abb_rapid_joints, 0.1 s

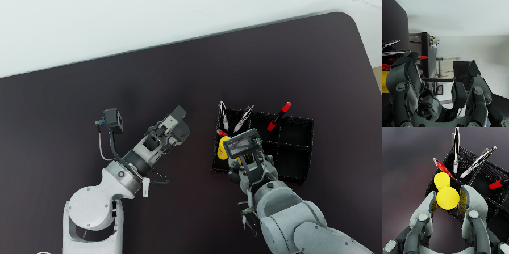R joints -74 -63 50 -117 -75 35 54, 449 -96 152, 78 16 -60, 20 -98 0, 32. L joints 70 -85 -79 -86 -8 4 -43, 521 18 251, 59 -81 1, 0 1 100, 64. Camera 234 58 1164, 28 -6 -96, -21 -98 0
T_ROB_R: MoveAbsJ [-74.3,-62.9,50.4,-117.4,-74.9,34.7,54.2], vmax, fine, tool0;
T_ROB_R: g_MoveTo 31.7;
T_ROB_L: MoveAbsJ [70.4,-85.0,-78.7,-86.0,-8.4,3.7,-43.1], vmax, fine, tool0;
T_ROB_L: g_MoveTo 63.9;

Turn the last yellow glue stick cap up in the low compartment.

T_ROB_R: MoveAbsJ [-75.5,-63.4,50.2,-115.5,-74.0,34.1,51.2], vmax, fine, tool0;
T_ROB_R: g_MoveTo 0.0;
T_ROB_L: g_MoveTo 64.3;
